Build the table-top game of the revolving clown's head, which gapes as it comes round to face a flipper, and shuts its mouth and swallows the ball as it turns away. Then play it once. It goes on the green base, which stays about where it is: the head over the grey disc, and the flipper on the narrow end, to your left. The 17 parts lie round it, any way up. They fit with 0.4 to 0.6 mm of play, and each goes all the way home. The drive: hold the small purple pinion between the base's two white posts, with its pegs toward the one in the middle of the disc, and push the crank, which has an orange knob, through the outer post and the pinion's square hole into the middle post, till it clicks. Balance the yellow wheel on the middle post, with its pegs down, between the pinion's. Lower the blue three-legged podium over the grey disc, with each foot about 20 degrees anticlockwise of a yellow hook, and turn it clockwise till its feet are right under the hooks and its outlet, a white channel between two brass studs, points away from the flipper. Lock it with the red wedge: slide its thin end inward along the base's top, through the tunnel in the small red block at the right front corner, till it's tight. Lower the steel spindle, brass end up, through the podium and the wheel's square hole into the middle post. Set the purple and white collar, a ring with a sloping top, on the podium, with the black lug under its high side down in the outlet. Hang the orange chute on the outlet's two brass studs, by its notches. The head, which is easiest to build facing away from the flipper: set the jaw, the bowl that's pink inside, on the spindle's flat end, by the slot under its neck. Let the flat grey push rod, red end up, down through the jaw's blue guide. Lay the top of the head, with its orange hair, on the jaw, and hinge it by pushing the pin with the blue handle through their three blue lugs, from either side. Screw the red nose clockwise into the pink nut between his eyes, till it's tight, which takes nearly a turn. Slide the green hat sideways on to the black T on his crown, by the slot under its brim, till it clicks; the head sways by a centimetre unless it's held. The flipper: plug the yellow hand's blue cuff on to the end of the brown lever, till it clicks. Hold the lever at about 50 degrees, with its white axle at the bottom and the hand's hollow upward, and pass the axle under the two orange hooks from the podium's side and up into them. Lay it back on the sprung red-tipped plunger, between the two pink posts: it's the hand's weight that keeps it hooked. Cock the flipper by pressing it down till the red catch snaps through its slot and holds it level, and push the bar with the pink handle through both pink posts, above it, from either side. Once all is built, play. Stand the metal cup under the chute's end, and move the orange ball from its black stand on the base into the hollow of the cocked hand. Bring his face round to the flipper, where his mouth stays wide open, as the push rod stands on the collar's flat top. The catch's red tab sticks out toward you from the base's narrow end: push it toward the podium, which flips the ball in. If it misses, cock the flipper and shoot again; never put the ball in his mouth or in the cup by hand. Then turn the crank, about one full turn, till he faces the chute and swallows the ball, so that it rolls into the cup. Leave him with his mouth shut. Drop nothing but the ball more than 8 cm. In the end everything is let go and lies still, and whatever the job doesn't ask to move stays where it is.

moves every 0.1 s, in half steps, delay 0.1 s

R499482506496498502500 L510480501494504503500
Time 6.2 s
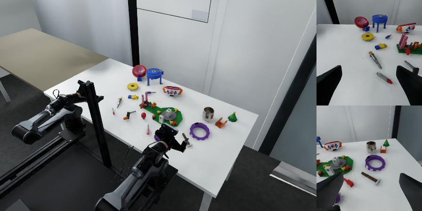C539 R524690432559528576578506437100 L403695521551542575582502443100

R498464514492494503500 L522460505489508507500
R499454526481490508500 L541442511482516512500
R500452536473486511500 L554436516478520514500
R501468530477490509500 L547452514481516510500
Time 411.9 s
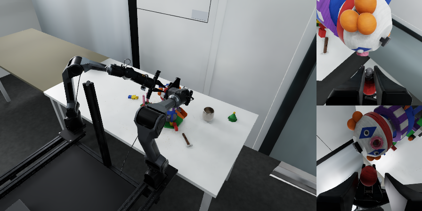C539 R510666487471551581464573442046 L511669493589546500538426555015

R498500518
R498498514
R501494510502500498471
R501492506502500498471
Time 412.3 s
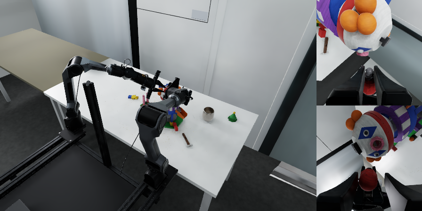C539 R510667489472550582464574442033 L510669493589546499539426555015

R500494502500498500485
R500496502500498500487
R500496502500498500487
R500498500500500500487
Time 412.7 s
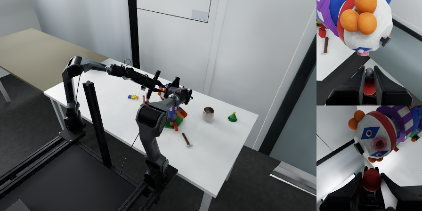C539 R510667490472550582465574443031 L511669493589546500538426555015

hold
hold
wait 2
L500500500500500500514
L500500500500500500512
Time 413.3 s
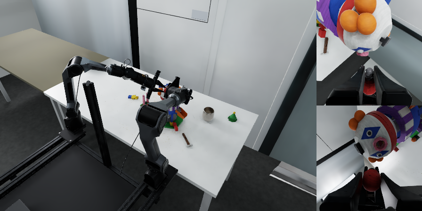C539 R510667490472550582465574443031 L511669493589545500538426555018

L500500500500500500508
hold
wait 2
L488494501
L478490501
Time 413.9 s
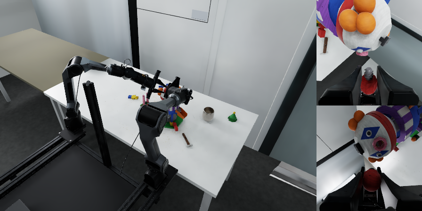C539 R510667490472550582464573443031 L511668493589545500537426555026

L471490503
L475500503
L478506501
L478512501501502506500
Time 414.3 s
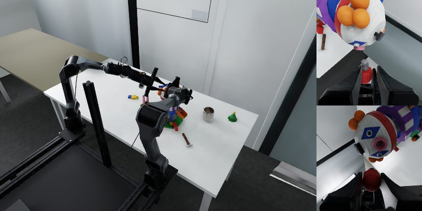C539 R510667490472550582464574443031 L508664493590543500535425556026

L476512499501502506500
L476510499501502506500
L478510499501502506500
L480512500501502506500
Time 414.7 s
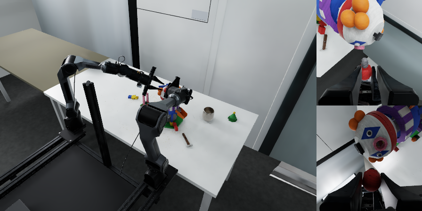C539 R510667490472550582464574443031 L505662493590543500535425556026

L486516500501502506500
L490518499501502506500
L492518499501502506500
L494518499501502506500
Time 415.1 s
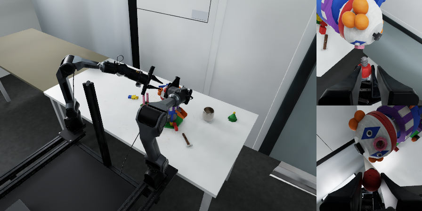C539 R510667490472550582464574443031 L504662494590543500535425556026

L494518499501502506500
L494518499501502506500
L494514499
L496510500
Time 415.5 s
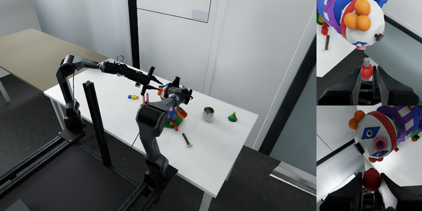C539 R510667490472550582464574443031 L503664493590545500537426556026

L498506500
hold
hold
hold
